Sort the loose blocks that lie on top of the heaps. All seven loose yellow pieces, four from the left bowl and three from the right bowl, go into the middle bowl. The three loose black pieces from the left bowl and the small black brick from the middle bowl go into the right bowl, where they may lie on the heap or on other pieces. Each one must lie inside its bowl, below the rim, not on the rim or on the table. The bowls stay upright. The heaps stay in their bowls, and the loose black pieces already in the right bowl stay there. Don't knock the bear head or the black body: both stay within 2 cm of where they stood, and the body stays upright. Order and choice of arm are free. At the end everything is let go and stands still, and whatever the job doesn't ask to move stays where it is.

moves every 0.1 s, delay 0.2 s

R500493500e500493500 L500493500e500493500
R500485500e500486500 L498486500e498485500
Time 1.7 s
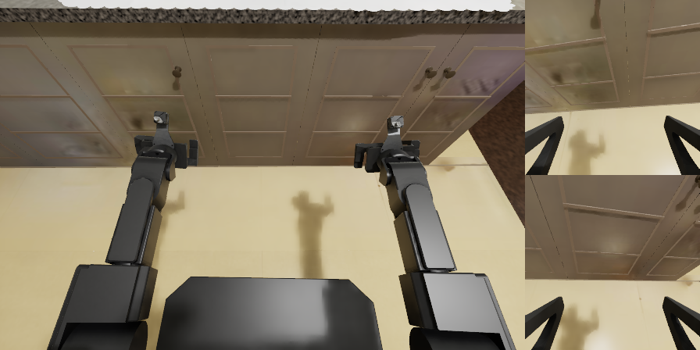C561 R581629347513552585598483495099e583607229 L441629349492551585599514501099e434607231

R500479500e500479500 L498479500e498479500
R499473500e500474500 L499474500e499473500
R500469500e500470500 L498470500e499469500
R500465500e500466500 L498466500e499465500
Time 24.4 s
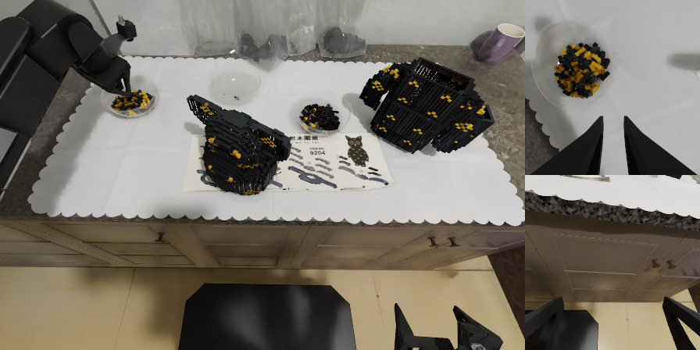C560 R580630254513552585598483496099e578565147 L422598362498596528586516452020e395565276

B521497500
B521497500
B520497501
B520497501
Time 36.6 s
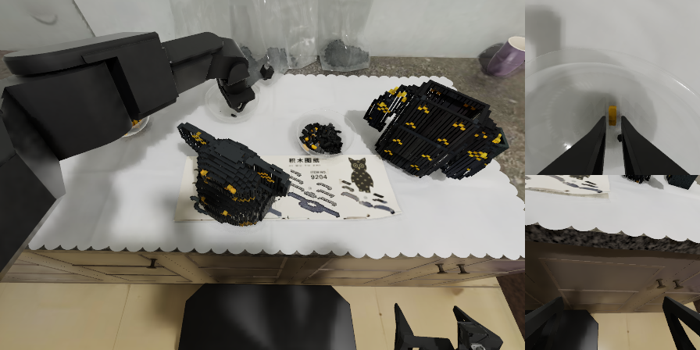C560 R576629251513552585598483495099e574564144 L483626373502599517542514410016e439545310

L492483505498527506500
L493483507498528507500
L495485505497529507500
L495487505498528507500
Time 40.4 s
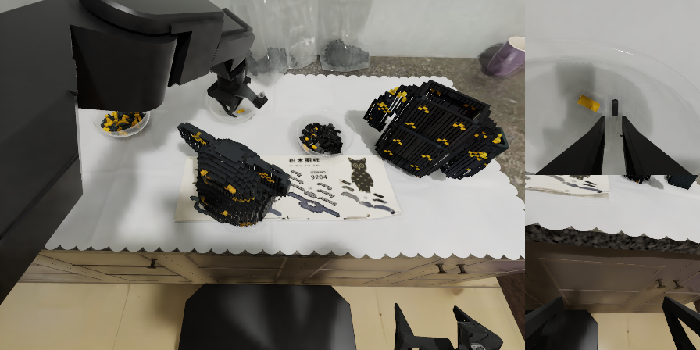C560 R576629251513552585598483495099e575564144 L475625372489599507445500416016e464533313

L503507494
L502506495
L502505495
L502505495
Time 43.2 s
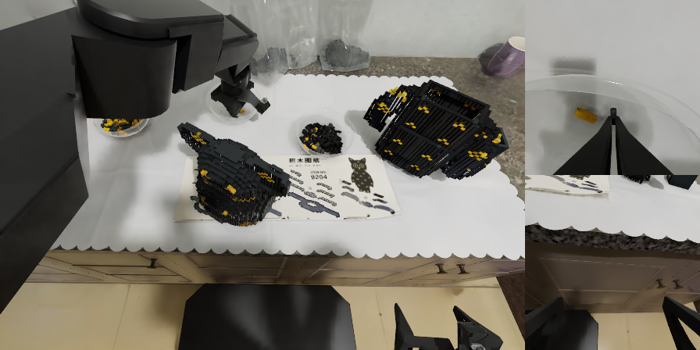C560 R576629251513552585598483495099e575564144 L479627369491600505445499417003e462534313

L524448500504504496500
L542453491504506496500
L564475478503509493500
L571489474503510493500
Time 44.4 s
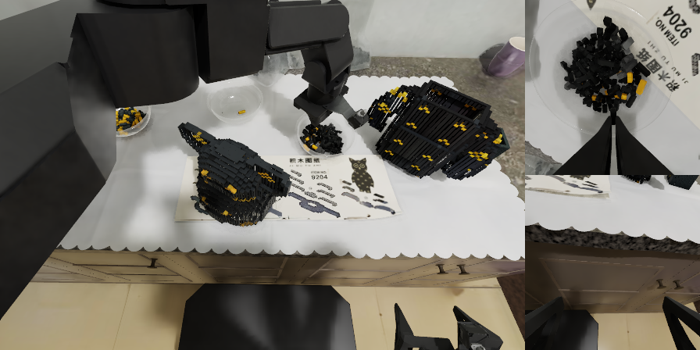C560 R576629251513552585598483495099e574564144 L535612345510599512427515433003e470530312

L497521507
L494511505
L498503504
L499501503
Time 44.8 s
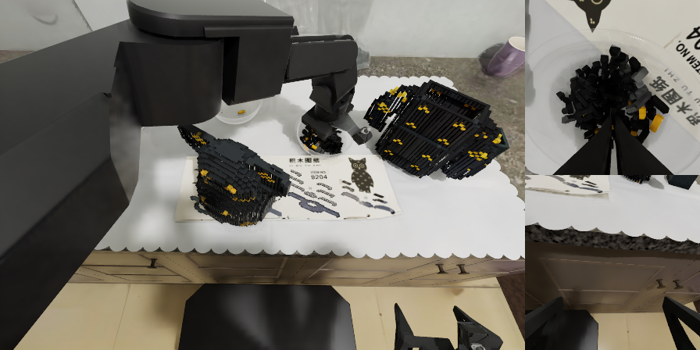C560 R576629251513552585598483495099e574564144 L537620345510599511428515433003e476535311

L499501503
L498501503
L498501503
L499501502
hold
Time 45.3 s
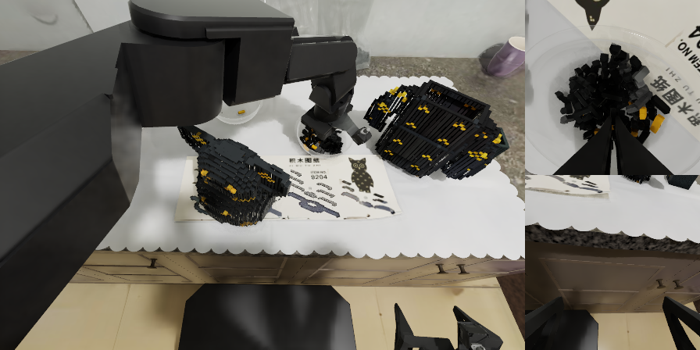C560 R576629251513552585598483495099e574564144 L537620345510599511428515432003e476535311

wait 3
L494500503500499501500 B499500495
L489500506500498500500 B497500490
L484500509500497500500 B495500485
L483499509500497500500 B493500482
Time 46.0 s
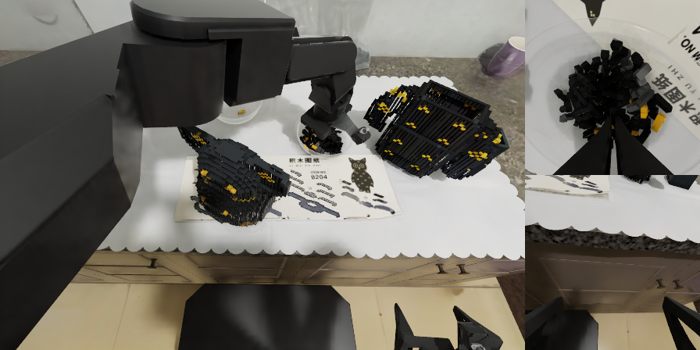C560 R577629250513552585598483495099e574564143 L537620346510599511428515432003e477535311

L480499511500496500500 B492500481
L480498511500496500500 B491501481
L482497510500497500500 B491501481
L482496510500497499500 B491501481
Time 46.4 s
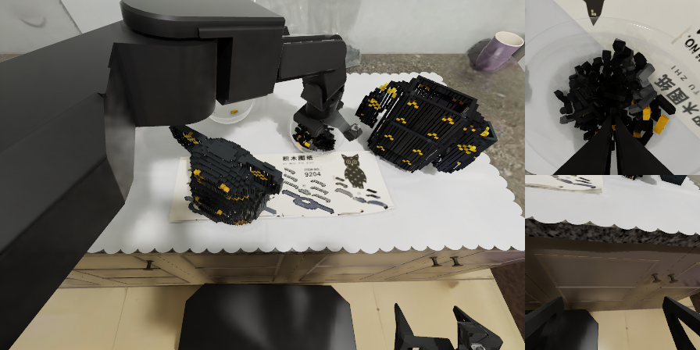C560 R580627251514552584598483494099e577562144 L536619350509599512430514430003e478533312

L482495510500497499500 B491501481
L481495510500497499500 B492501481
L483494510500497499500 B492502481
L483494510500497499500 B492502481
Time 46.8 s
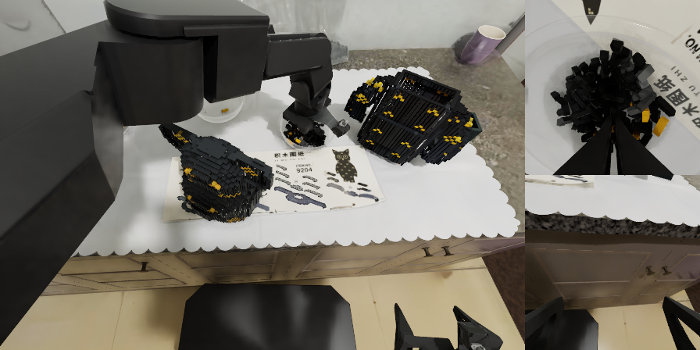C561 R579629249514552584598483495099e576564142 L528622351508599512433514427003e472535312

L483494510501497499500 B491502481
L482494510501497500500 B491502481
L482493509500497500500 B491502481
L484493509500497499500 B491502481
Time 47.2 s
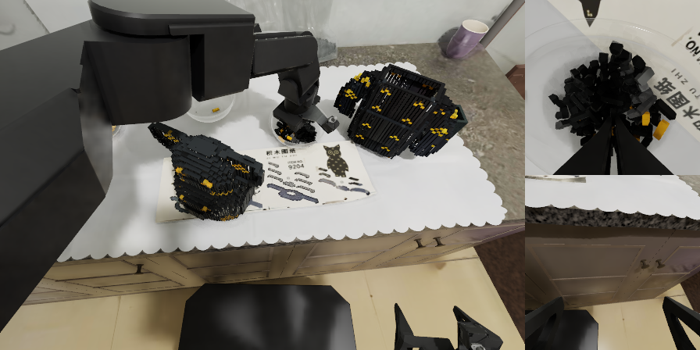C560 R580628247514552584598483494099e577563140 L524621351507599512435514425003e470534310

L483493511501496499500 B491502481
L487492509501497499500 B493502486
L494492505 B495501492
L499492503
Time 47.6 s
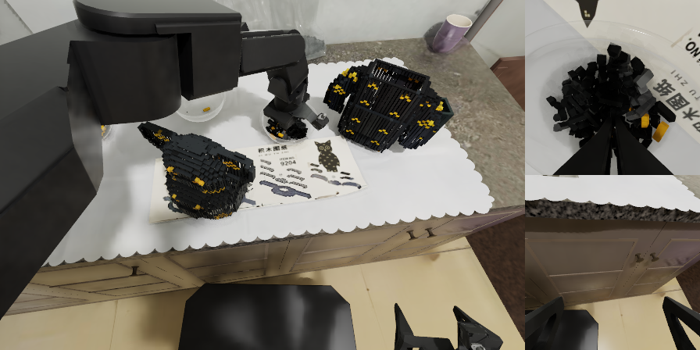C561 R581632251514552584598483494099e578567145 L519626357506599512438513423003e467538315

L499492503
L499492503
L498492504
L499493504
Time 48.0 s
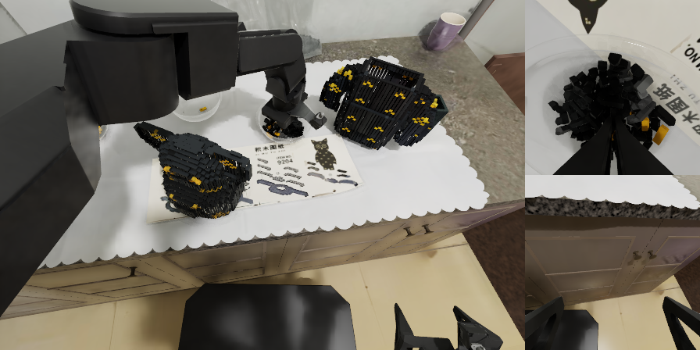C561 R580632252513552585598483495099e578567145 L518626358506599512439513422003e466538315

L499493504
L500495503
L501497501
hold
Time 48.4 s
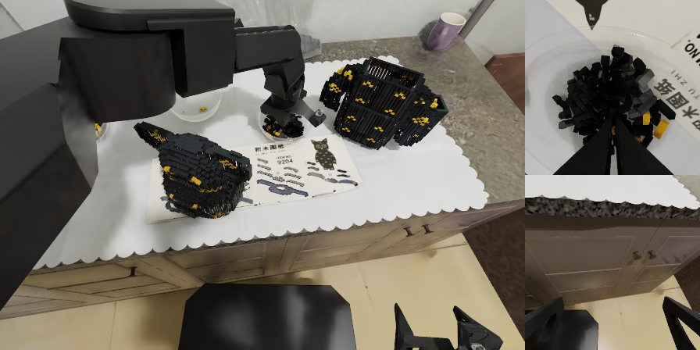C561 R580632252513552585598483495099e578567145 L517624359507599513439514422003e465537315

hold
L499492499499500501520
L498486498499500502520
L495484491498499507513
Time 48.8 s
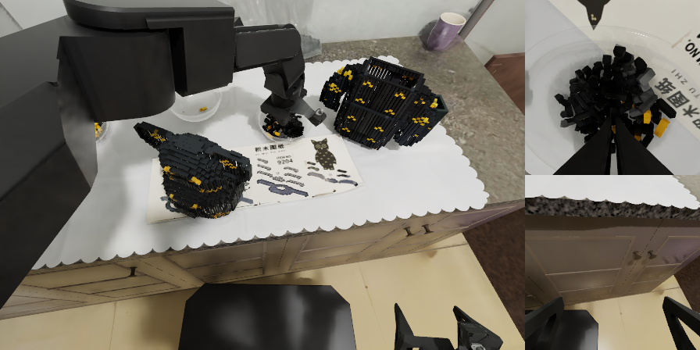C561 R580632252513552585598483495099e578567145 L517623358507599512439513422010e465536315

L491486482495499512500
L494500483495500509500
L498509489498501504500
L497512494
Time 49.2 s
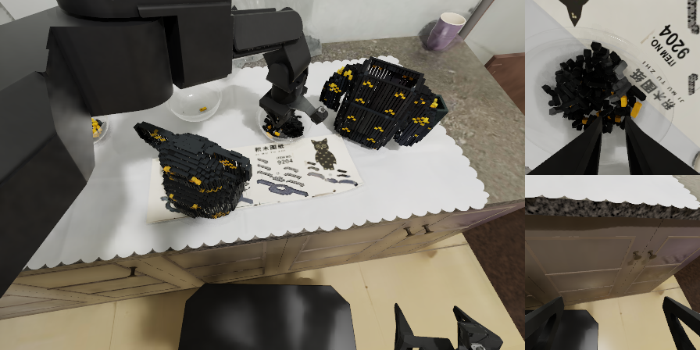C561 R580632252513552585598483495099e578567145 L513618353494600506440502420022e464535315

L499512495
L501511494
L500511494
L500510494
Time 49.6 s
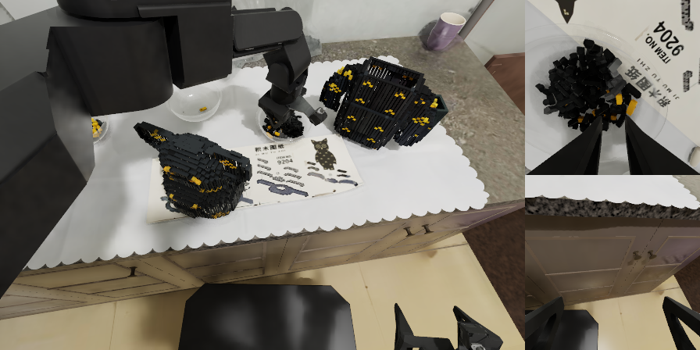C561 R580632252513552585598483495099e578567145 L513618354494599508439502420022e464535315

L499510494
L499510494
L499510493
L499509495
L500505497e504499500
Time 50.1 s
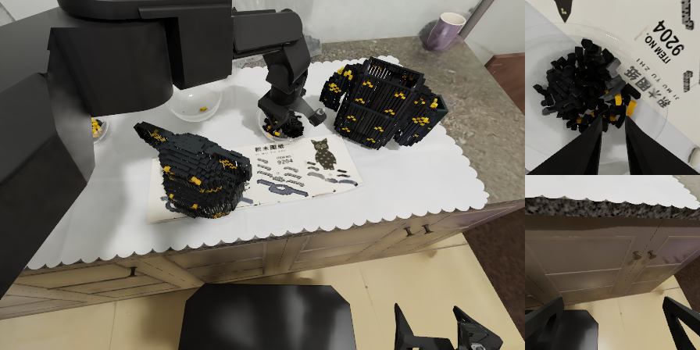C561 R580632252513552585598483495099e578567145 L512620353493600507439501421022e464535315

hold
L501497501
L504496501
L503497501
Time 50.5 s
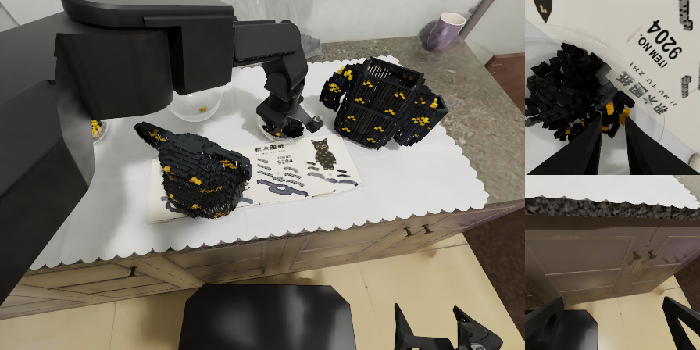C561 R580632252513552585598483495099e578567145 L511623352492599506439500421022e465536315

L501498501
L500498501
L500497501
L500497501
L499498502
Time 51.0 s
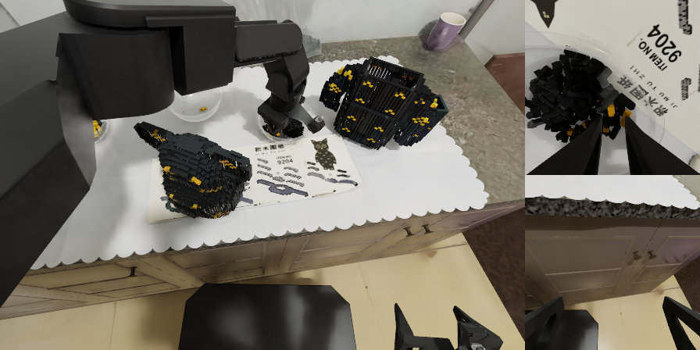C561 R580632252513552585598483495099e578567145 L512623352492600506439500421022e465536315

L499498502
L499498502
L499498501
hold
hold
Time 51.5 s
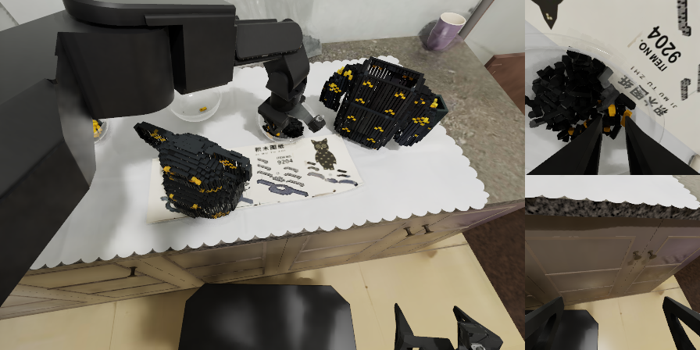C561 R580632252513552585598483495099e578567145 L512622352493600506439500421022e465536315

hold
L501502500
L502505500
L502509500
L502513499
L501513497
L500511496
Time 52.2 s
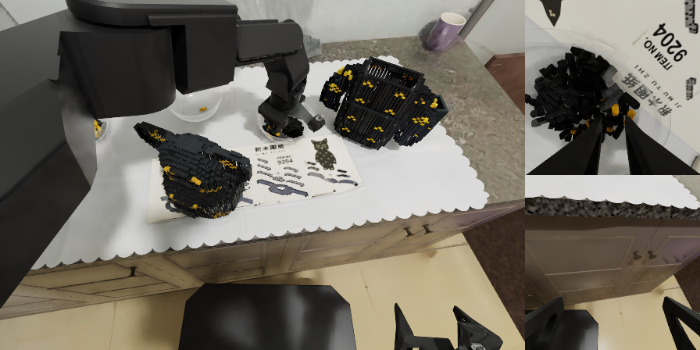C561 R580632252513552585598483495099e578567145 L513623354493599507439501421022e466536315

L500511495
L501510494
L502510493
L502510492
